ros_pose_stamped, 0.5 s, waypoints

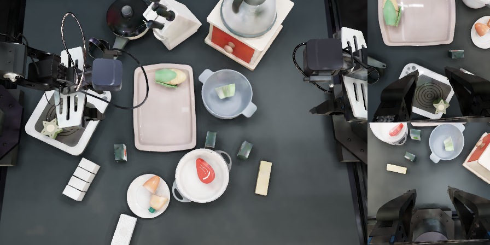R 3 -256 213, 0 39 -92, 100 0 0, 54. L 17 156 137, 3 -36 -93, -100 -7 0, 46. Camera -200 -22 787, 26 0 -97, -1 -100 -1
right_pose: {position: {x: 0.0026, y: -0.2558, z: 0.2125}, orientation: {x: -0.693, y: -0.693, z: -0.141, w: 0.138}}
right_gripper: {position: 0.0540}
left_pose: {position: {x: 0.0172, y: 0.1561, z: 0.1368}, orientation: {x: 0.719, y: -0.671, z: 0.135, w: 0.125}}
left_gripper: {position: 0.0459}

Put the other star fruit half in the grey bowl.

right_pose: {position: {x: 0.0026, y: -0.2559, z: 0.2124}, orientation: {x: -0.693, y: -0.694, z: -0.141, w: 0.138}}
left_pose: {position: {x: -0.0138, y: 0.3010, z: 0.1126}, orientation: {x: 0.678, y: -0.718, z: 0.108, w: 0.114}}
left_gripper: {position: 0.0532}
